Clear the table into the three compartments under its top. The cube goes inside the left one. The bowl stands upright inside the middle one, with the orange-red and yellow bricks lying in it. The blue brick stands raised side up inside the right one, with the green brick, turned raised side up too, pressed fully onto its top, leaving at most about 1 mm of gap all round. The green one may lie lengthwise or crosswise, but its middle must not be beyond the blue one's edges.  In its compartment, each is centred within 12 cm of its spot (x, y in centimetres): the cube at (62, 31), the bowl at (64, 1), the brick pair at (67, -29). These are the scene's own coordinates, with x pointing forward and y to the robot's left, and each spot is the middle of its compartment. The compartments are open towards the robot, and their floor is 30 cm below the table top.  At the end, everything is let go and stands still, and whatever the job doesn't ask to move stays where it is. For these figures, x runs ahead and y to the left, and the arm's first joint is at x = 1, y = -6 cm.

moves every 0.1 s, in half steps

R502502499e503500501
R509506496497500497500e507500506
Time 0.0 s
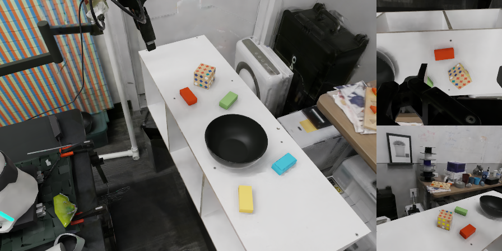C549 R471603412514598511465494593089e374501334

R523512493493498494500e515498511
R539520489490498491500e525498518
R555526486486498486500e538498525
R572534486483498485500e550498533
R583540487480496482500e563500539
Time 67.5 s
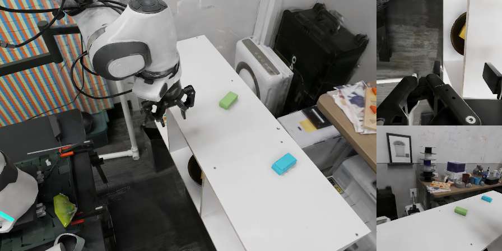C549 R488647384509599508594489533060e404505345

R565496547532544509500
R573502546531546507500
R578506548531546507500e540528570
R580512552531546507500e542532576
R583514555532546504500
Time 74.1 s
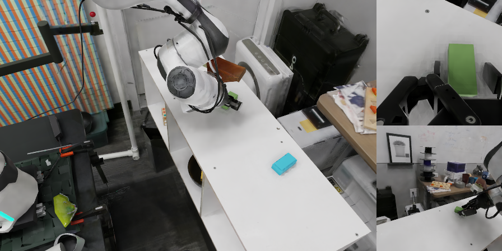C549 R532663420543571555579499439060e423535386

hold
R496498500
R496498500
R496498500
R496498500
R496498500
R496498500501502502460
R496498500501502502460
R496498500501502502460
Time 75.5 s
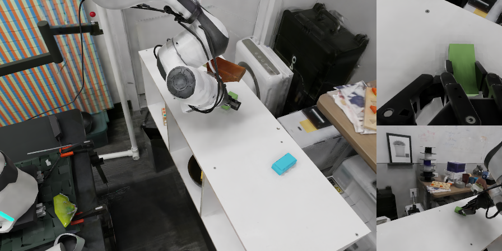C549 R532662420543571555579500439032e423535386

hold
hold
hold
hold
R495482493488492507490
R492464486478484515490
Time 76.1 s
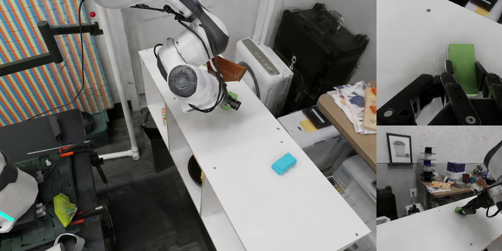C549 R531662419540574555580501440032e423534385

R492452480469478519490
R497444477467476520490
R498454475464476519490
R496468476462476518490
R494484479460474519490
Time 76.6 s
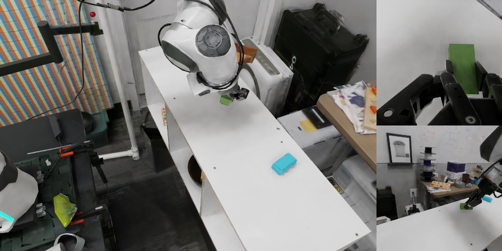C549 R529653414521588542589501455032e421529381

R492494481457472517490
R495500483455472516490
R499506481454472514490
R505510481451472512490
R507514480450472510490
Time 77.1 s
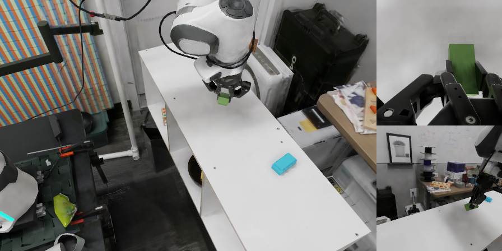C549 R525651409504598522596503471032e419530384

R510512481448472506490
R510510481447470507490
R510508483446470505490
R512506482447470502490
R512504482446470500490
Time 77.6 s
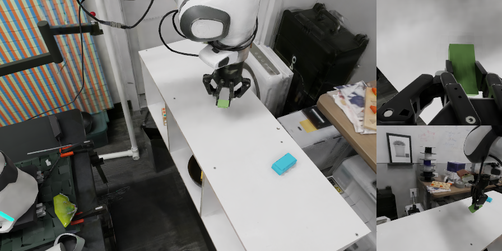C549 R524652404497600494599502488032e418536390

R511502480445468499490
R510500483445468497490
R510498483446468494490
R510498483445468492490
R510496483444468490490
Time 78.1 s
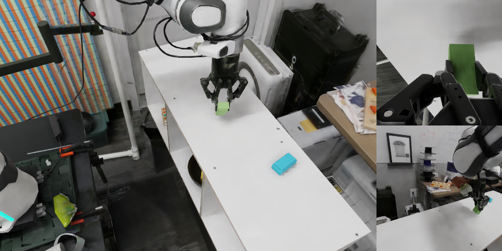C549 R523653399500594465600502507032e414544398

R508498484446468490490e459566553
R509500485445468488490e455566553
R510506487446468485490
R513510488453470485490
R516510491461474484490
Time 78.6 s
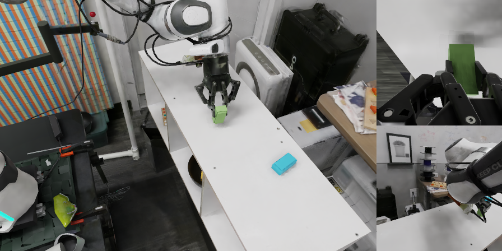C549 R521655394511580441597503523032e408551404

R517510495471480486490
R519506499479484487490
R520504501485488489490
R519502503487488488490
R518504506487490490490
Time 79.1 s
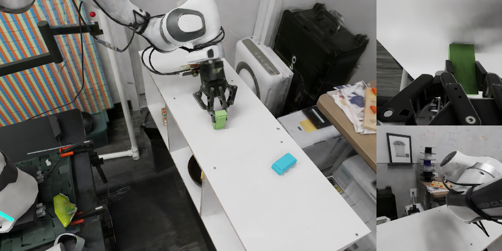C549 R521659392517574435596503528032e406557407

R516506507489490489490
R514506507492490490490
R514504507493492492490
R514504507493492492490
R514504507494492492490
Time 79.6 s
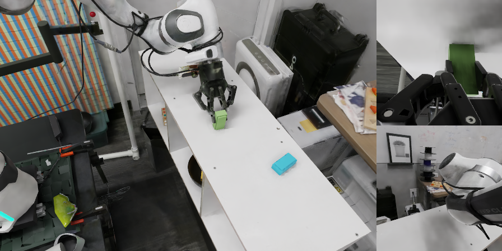C549 R522659392519573434596502529032e405558408

R514504507494492492490
R512504508495494493490
R507504508496496495490
R505504507
R503504507
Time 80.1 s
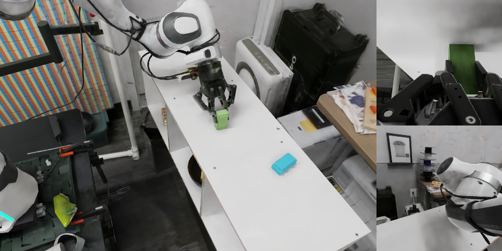C549 R523659393523569432594500533032e403561410

R502504506
R502504506
R500504506
R500504506
R500504506
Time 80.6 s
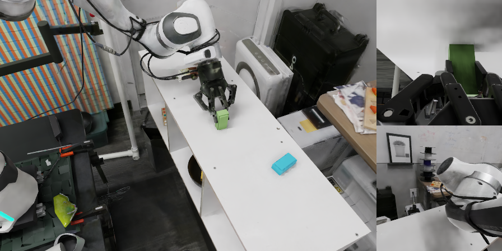C549 R523659393524569432595500532032e402561410

R500504506
R500504506
R500504504
R499504503
R498504501
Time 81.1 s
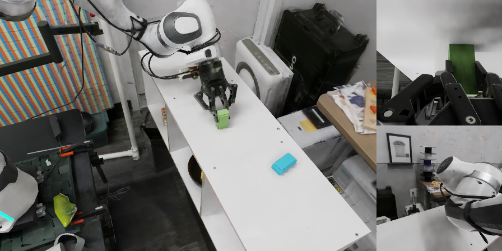C549 R524659393524570432595499532032e403561410

R496504502
R496504500
R496504500
R496504500501500502524
R496502500501500502524
R496502500501500502524
R499496498499500503517
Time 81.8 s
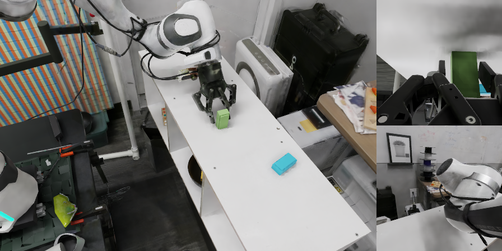C549 R523661394523571433595500532052e403562410

R505486496498500501508
R505484496
R502484495
R500486494
R498488494
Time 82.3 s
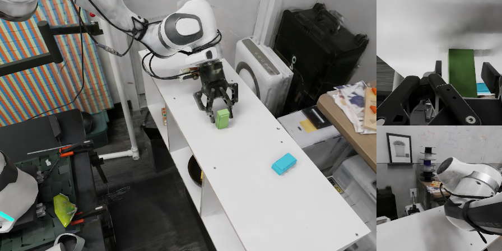C549 R524660394523571433595500532056e404562409

R496490495
R495494498
R493494499
R494496500512500504500
R496498500525500509500
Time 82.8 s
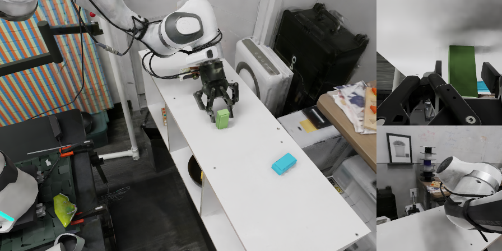C549 R524659393522571433595501532056e404560409

R496500500540500514500
R497504499552500516500
R495508498559502517500
R492510501561502518500
R489510505561502518500
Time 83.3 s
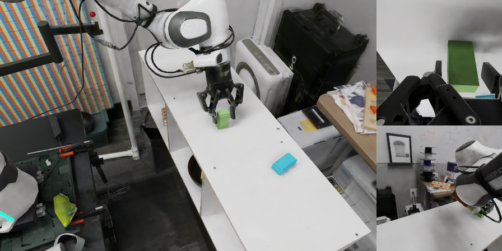C549 R525658392515587453595502532056e410548402

R489510509561502518500
R487508512561502518500
R487506512561502516500e556416404
R489506511561502516500
R491504510560502514500
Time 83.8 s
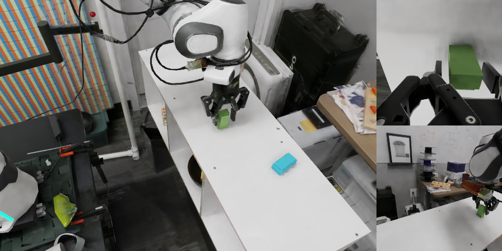C549 R524659392502599485594503533056e420535388

R490502508560502514500
R492500507557502513500
R492502506555504514500
R488502507556504516500
R488504507554504517500
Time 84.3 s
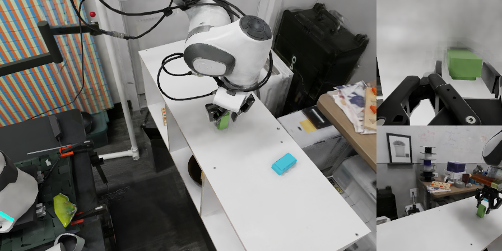C549 R524659392492598519594501534056e429530374

R490502506554504517500e540508460
R494502507553504517500e541520473
R499504507553504517500
R506512504545504516500
R509520501540504514500
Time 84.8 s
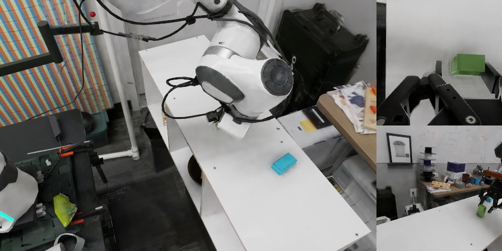C549 R522655393482585550594500534056e435530366

R511526500528504510500e541546505
R510530503516504507500e528542516
R509530505504504505500
R507530508
R507528506
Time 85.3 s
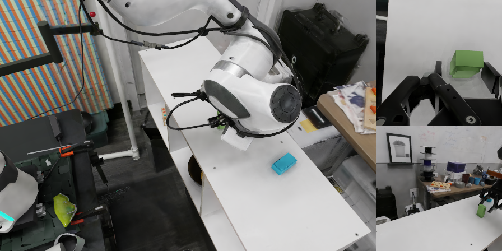C549 R523655393480578559594499534056e439533365

R505526502496504502500
R504524498496504502500
R503518497
R503510497
R503502497
